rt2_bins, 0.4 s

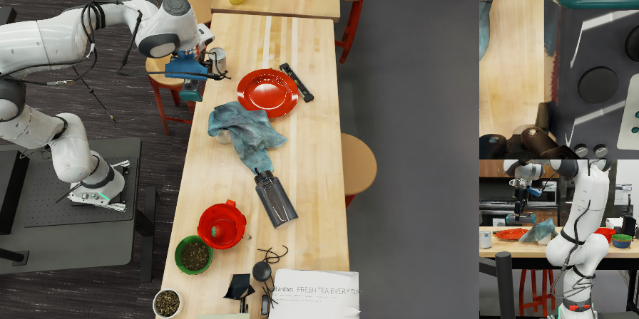R 425 235 186, 2 17 -98, -98 19 1, 72. Camera 527 -544 1040, 3 45 -89, 100 -8 0

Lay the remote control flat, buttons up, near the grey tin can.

0 132 166 125 128 128 134 161
